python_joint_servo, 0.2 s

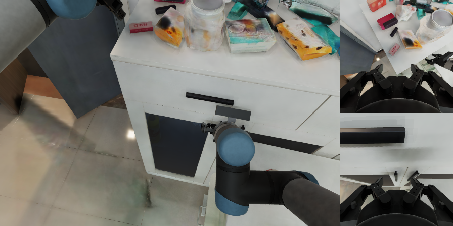R joints -169 -72 129 -184 -97 9, 546 -95 395, 62 -1 -79, -1 -100 0, 85. L joints -194 -87 81 -111 -97 14, 617 257 739, 41 -23 -88, -50 -87 0, 85. Camera 153 3 1044, 54 12 -84, 22 -98 0
right.servo_j([-2.947, -1.253, 2.243, -3.218, -1.693, 0.163])
right.gripper.move(0.085)
left.servo_j([-3.391, -1.526, 1.415, -1.934, -1.696, 0.245])
left.gripper.move(0.085)

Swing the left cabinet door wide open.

right.servo_j([-2.946, -1.252, 2.246, -3.218, -1.694, 0.163])
